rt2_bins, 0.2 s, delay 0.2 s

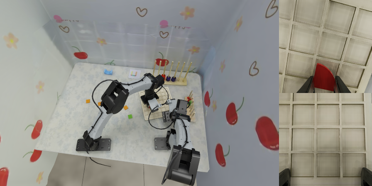R 187 -241 19, 49 10 -87, 19 -98 -1, 80. L 249 -114 22, -20 -5 -98, -41 91 4, 24. Camera -168 -46 914, 50 0 -87, -1 -100 -1

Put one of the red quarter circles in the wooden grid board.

0 128 128 128 128 128 128 47 128 128 128 128 128 128 208
